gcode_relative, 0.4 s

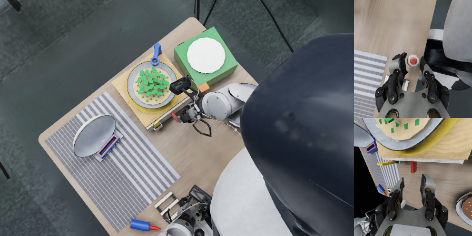R 326 -23 108, 33 38 -87, -5 -91 -42, 43. L 78 114 57, 18 -69 -71, -97 -25 0, 32. Camera 176 135 1134, 15 -13 -98, -65 -76 0

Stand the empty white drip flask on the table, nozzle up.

T1 G91 G1 X11.0 Y12.7 Z-33.5 A-0.6 B0.0 C0.0 S42.4
T2 G91 G1 X-1.8 Y5.9 Z11.6 A0.0 B0.0 C0.0 S65.9
